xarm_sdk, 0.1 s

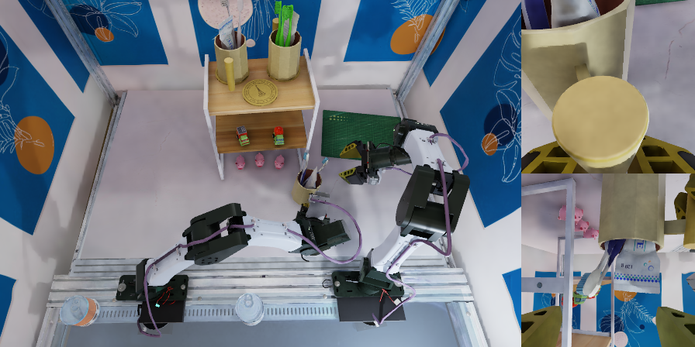R 312 -256 175, 15 83 -54, -98 19 1, 62. L 228 -168 49, 84 -13 -53, -20 -98 -7, 19. Camera -164 -7 960, 50 0 -87, -2 -100 -1
right.set_servo_cartesian([312.0, -256.5, 174.8, 179.3, 57.1, -101.4])
right.set_gripper_position(565)
left.set_servo_cartesian([228.2, -167.5, 49.3, -172.7, -57.7, -17.5])
left.set_gripper_position(174)

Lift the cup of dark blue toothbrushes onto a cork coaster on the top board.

right.set_servo_cartesian([311.9, -256.4, 174.9, 179.0, 57.1, -101.6])
right.set_gripper_position(562)
left.set_servo_cartesian([227.2, -167.4, 84.5, -178.1, -61.0, -11.2])
left.set_gripper_position(0)
